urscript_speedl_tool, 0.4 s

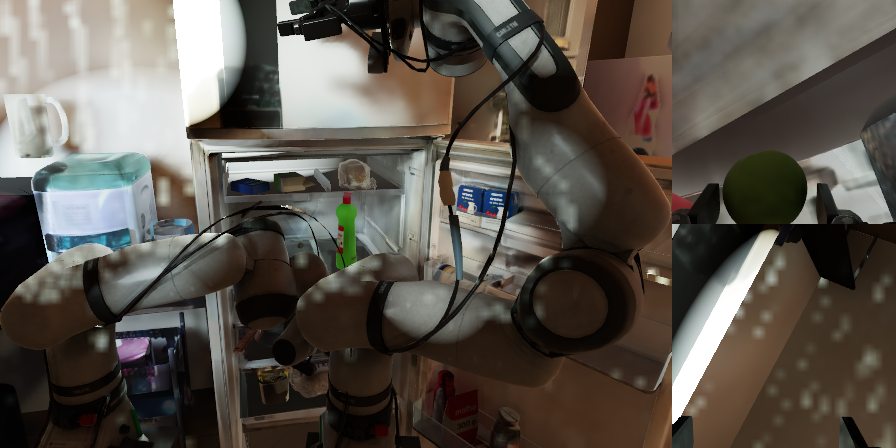R -87 -110 787, -97 11 20, -13 46 -88, 89. L -44 782 1261, 25 38 89, -87 -32 39, 63. Camera 812, 0 30 95, 100 0 0

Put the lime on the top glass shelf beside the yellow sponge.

speedl(in_tool([0.000, 0.000, 0.000, 0.00, 0.00, 0.00]), a=5) # right
rq_move(0) # right
speedl(in_tool([-0.003, 0.001, 0.008, 0.00, 0.00, 0.00]), a=5) # left
rq_move(72) # left
